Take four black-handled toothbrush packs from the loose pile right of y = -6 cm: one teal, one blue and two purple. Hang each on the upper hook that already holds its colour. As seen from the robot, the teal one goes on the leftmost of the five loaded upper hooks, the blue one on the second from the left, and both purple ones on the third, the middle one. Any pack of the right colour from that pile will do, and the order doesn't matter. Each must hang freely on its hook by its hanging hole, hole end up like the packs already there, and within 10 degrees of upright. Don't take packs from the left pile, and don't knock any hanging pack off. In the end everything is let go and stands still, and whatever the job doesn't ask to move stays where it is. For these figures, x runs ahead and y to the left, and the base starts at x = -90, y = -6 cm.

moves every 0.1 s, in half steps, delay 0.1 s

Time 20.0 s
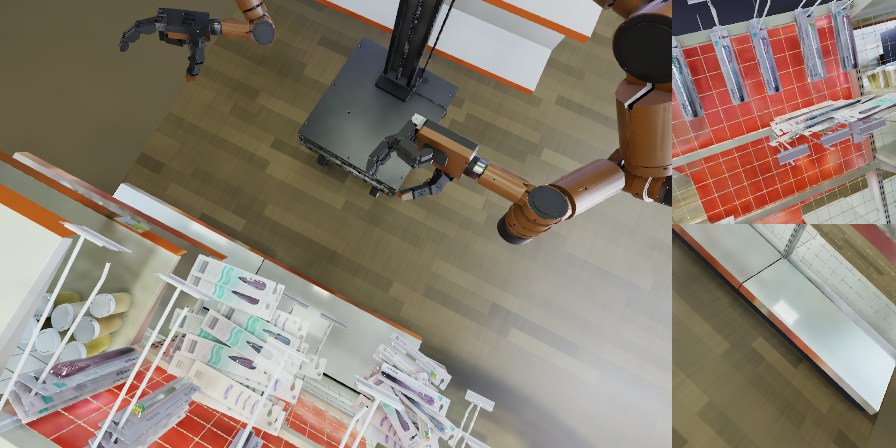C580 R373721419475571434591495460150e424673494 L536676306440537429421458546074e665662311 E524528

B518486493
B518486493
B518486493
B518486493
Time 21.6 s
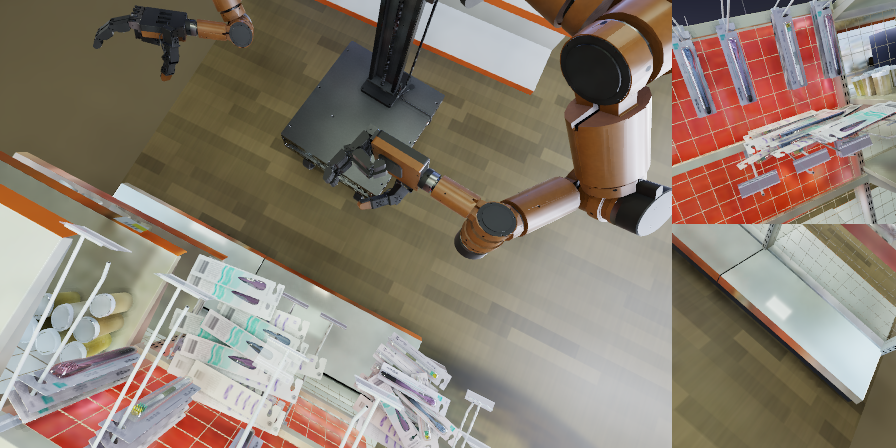C580 R353721420472571435590495456150e407673494 L511676300437537432423458549074e641662300 E524529

B517486493
B517486493
B517486493
B518486493
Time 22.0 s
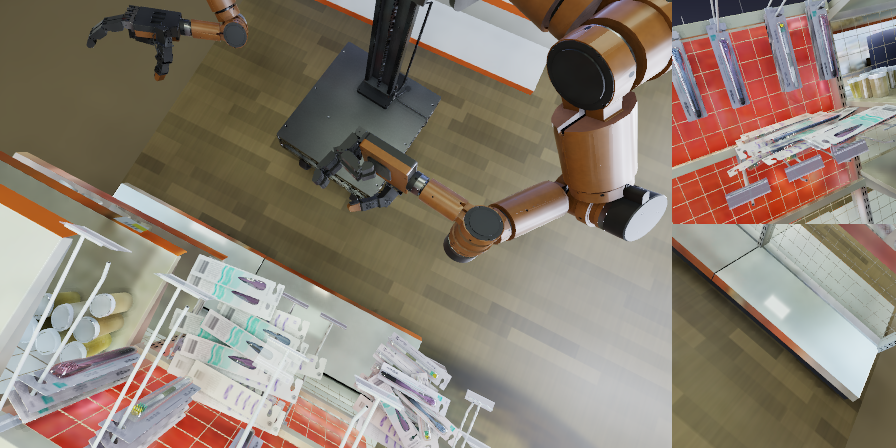C580 R348721421471571435589495455150e403673494 L505676299436537433424458550074e635662297 E524529

B518486493
B518486494
B518486493
B518486493
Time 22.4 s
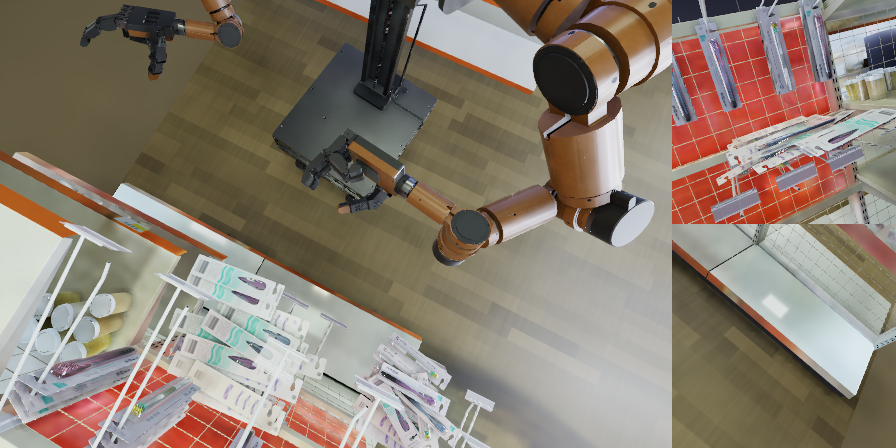C580 R343721421471571436589495454150e399673493 L499676298435537433424458550074e628662295 E524529

B518486494
B518486493
B517486493
B517486493
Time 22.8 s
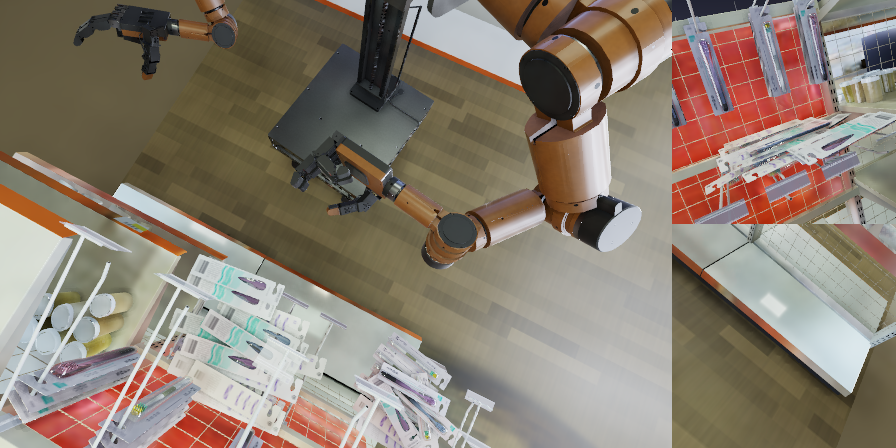C580 R338721422470571436588495453150e395673493 L492676297435537434425458551074e622662292 E524529

B517486493
B518486494
B518486494
B518486493
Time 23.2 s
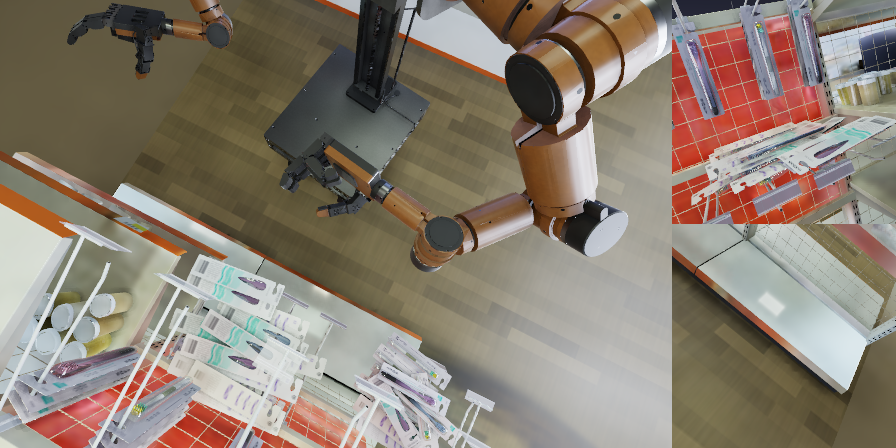C580 R334721422469571436588495452150e391673494 L486676296434537435425458552074e616662290 E524529

B518487493
B518487493
B518487493
B517486493
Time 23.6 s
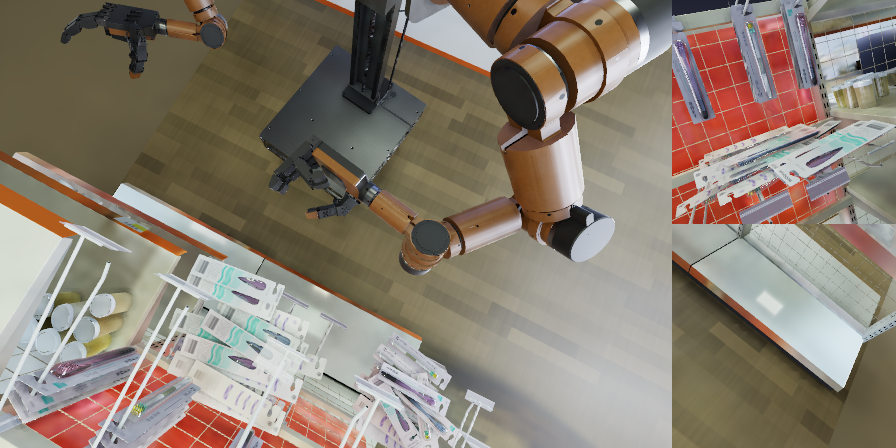C580 R329721423469571437587495451150e387673493 L480676295433537435426458553074e610662288 E524529

B514489495
B510492497
B506495497
hold
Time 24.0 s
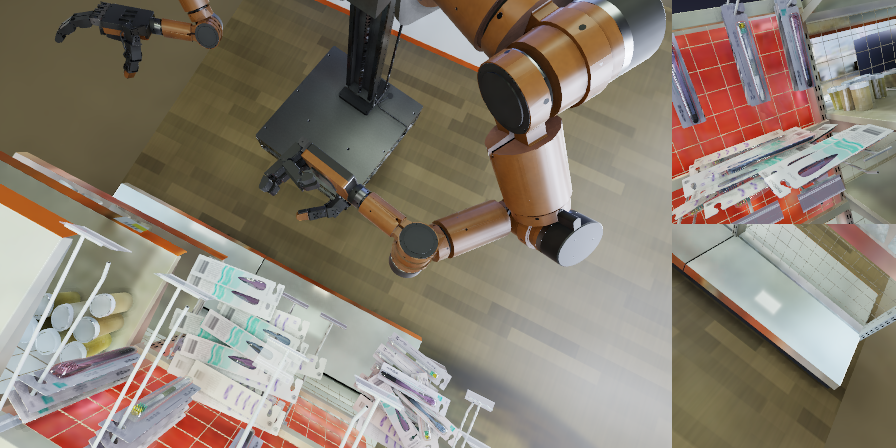C580 R325721423468571437587495451150e383673494 L475676294433537436426458553074e604662286 E524529

hold
hold
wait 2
L495502495502494500500e498504509
L481510480506482499500e491516523
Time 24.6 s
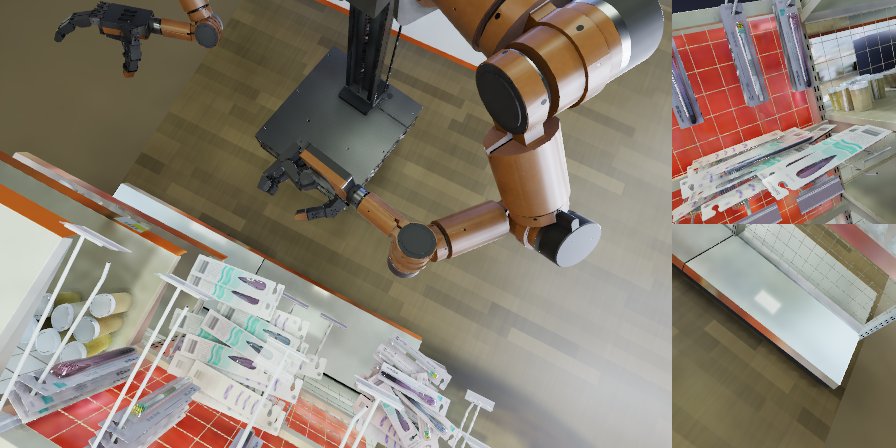C580 R324721424468571437587495450150e383673494 L474676294433537435426458553074e603662287 E524529

L464520463510468498500e479528540
L453522452516454496500e467538558
L449520444522446497500e456542573
L449512442527442502500e448540583
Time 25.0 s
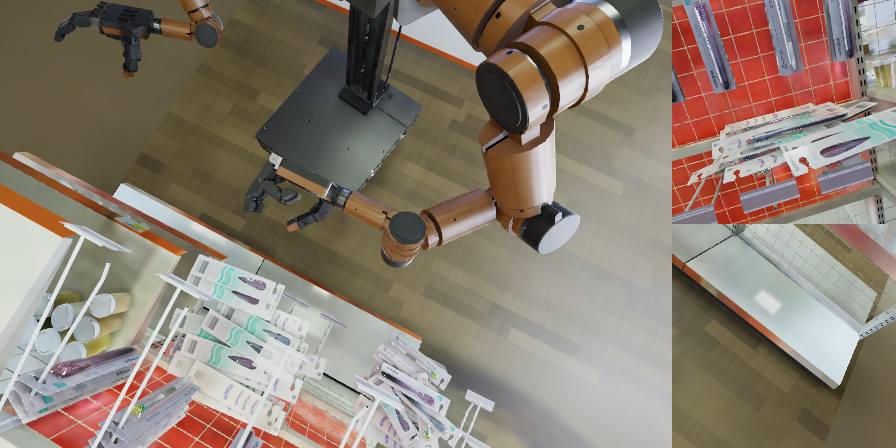C580 R324721424468571437587495450150e383673494 L466681285455546423413457525074e598668296 E524529

L454502445531438507500e443534588
L459494450531438511500e438528593
L467484459530442515500e438518591
L475476467529448518500e442508582
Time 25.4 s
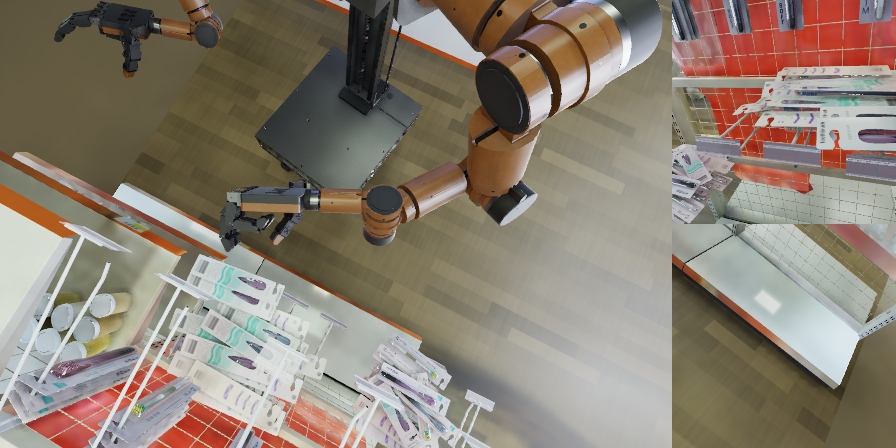C580 R324721424468571437587495450150e383673494 L457682273490564424417453472074e586675315 E524529

L482474478523460517500e451502568
L488478486516472515500e463498550
L494486493511482510500e477498530
L498494499505494503500e490498511
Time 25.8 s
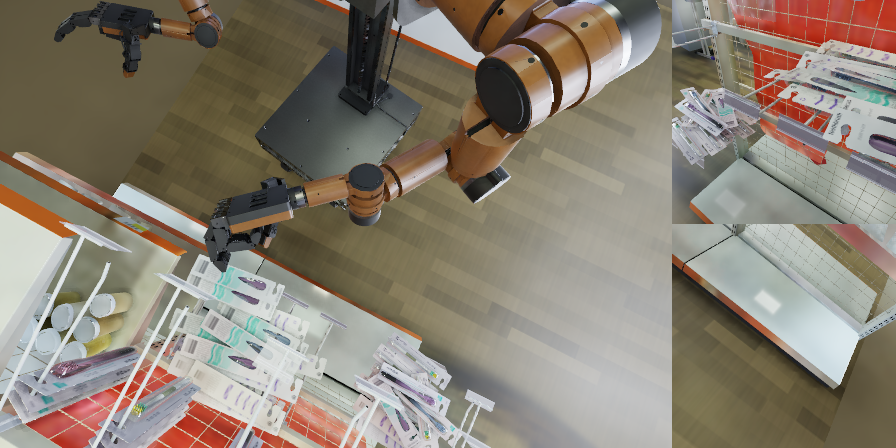C580 R324721424468571437587495450150e383673494 L453677268502575434434451443074e576676328 E524529

hold
hold
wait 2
L498500499e498498499
L490498492503494503500e489498497
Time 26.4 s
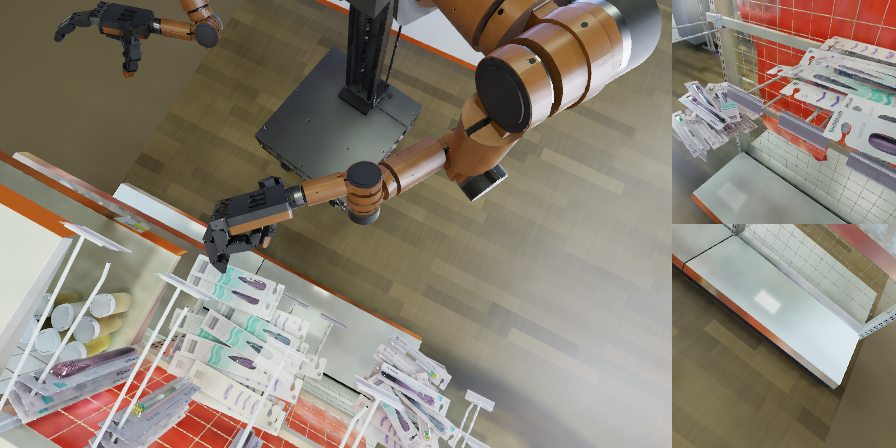C580 R324721424468571437587495450150e383673494 L453677268502576435435451441074e575676329 E524529

L480498484510488508500e478496495
L469498481513484511500e465494492
L464500478513480511500e457492492
L460504481517478512500e451488491
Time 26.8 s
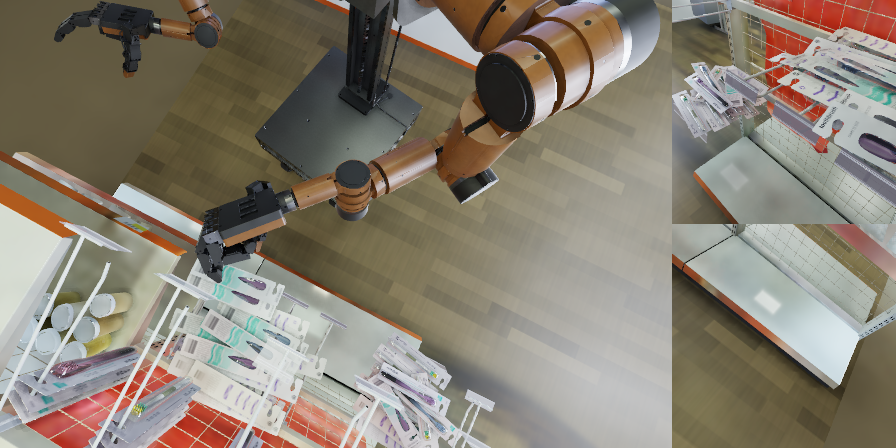C580 R324721424468571437587495450150e383673494 L448677264504580441446452431074e569675328 E524529

L462506480519476510500e446486490
L467506481514474507500e442482491
L465512492518474508500e442480491
L473510492513474503500e445478493
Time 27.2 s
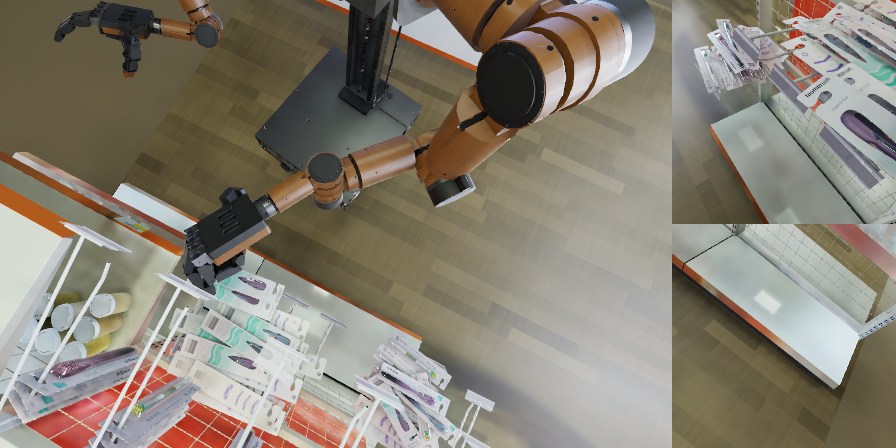C580 R324721424468571437587495450150e383673494 L441679260508588453464459416074e558672326 E524529

L481510497511476502500e449476492
L487508499509478502500e455478492
L492504500506480501500e459478493
L497502503503482497500e466480496
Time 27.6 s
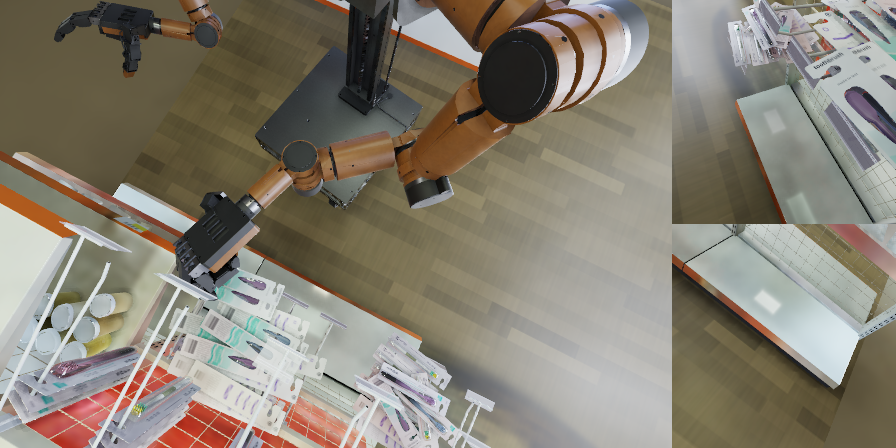C580 R324721424468571437587495450150e383673494 L438682259515592463481465408074e548668324 E524529

L500502502501486498500e475484498
L498498500500494500500e487492499
Le496496499
hold
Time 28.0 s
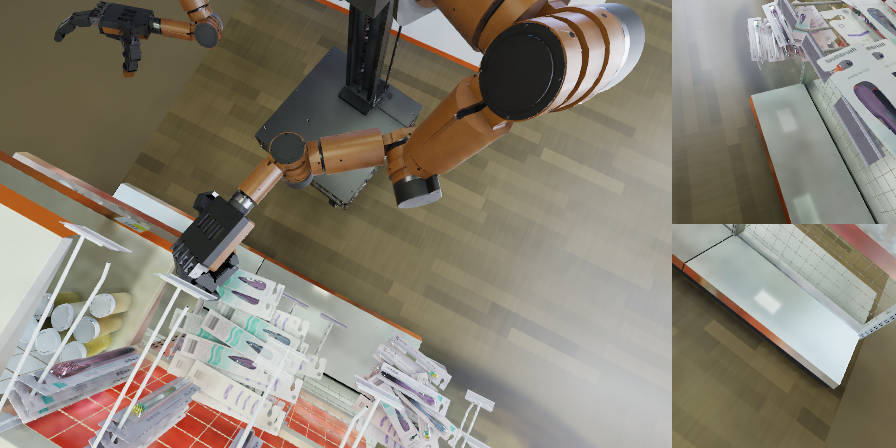C580 R324721424468571437587495450150e383673494 L438682259519592465488467406074e543665324 E524529

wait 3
L501510498502498500500
L502520493
L502520491501498498500
L502520493
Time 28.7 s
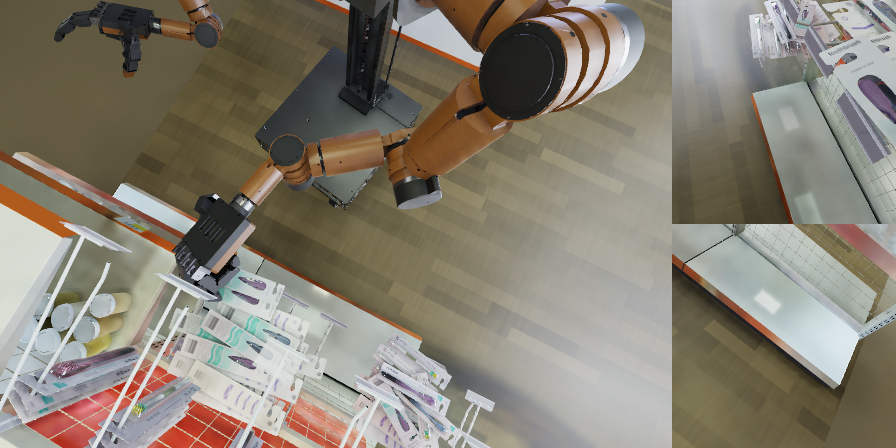C580 R324721424468571437587495450150e383673494 L438685258519592466489468406074e543665323 E524529

L502518493e505498470
L504516493e506498468
L502512493
L502514493
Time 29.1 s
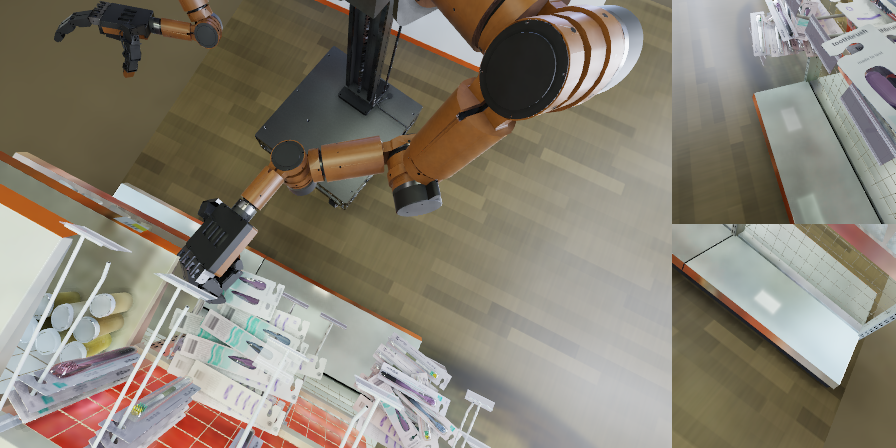C580 R324721424468571437587495450150e383673494 L438689257520592467489468406074e544665319 E524529

L503510495
L503508497
L501508498
L501506496e502496481
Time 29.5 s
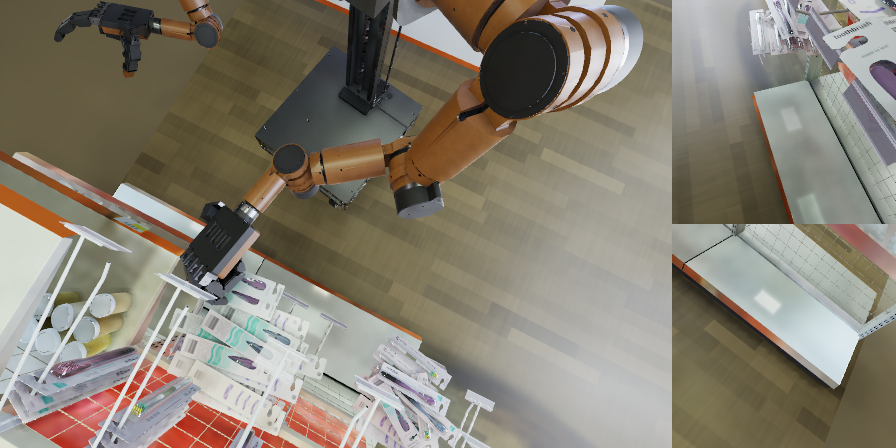C580 R324721424468571437587495450150e383673494 L439691256520592467489468406074e544665318 E524529

L501502496500500500491e502496481
L499498496500500500491
L499500496500500500491
L499498494500500500492
